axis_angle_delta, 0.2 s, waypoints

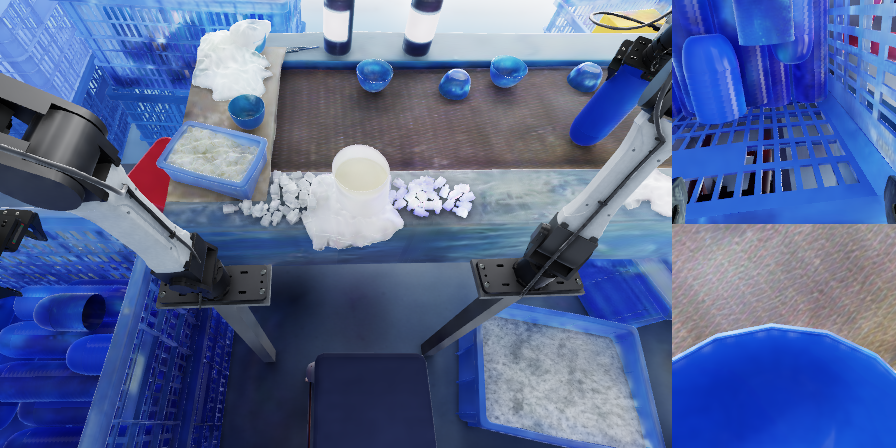R 397 -600 154, 32 -24 -92, -59 -81 0, 87. L 16 610 90, 7 -2 -100, 99 -11 7, 97. Camera -245 108 665, 49 -5 -87, -4 -100 3

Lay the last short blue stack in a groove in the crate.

right position: -0.5 1.8 3.9; rotation: 0.18 -0.69 0.70 2.8; gripper: 7.3
left position: 3.9 -2.7 2.0; rotation: -0.56 -0.83 0.00 4.0; gripper: 9.8
